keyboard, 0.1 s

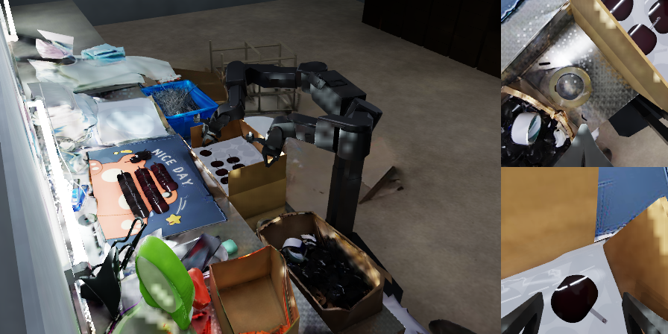R -209 1049 1745, -57 82 5, -11 -14 98, 63. L 65 947 1401, -21 98 6, 26 -1 97, 0. Camera 1116, 0 56 83, 100 0 0

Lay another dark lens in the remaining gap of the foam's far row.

R> a3 r22 s13 q2 x1
